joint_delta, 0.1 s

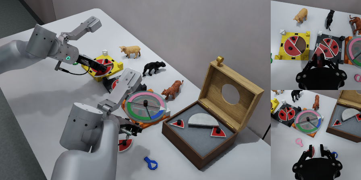R joints 38 53 -52 -119 90 44 -42, 464 -132 118, 64 30 -71, 43 -90 0, 23. L joints -20 13 24 -104 -73 48 70, 534 149 94, 71 3 -70, 16 -98 11, 11. Camera 203 -529 717, 41 58 -70, 82 -57 0

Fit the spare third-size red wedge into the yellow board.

R500500500500500500500501 L478509469539502477477489
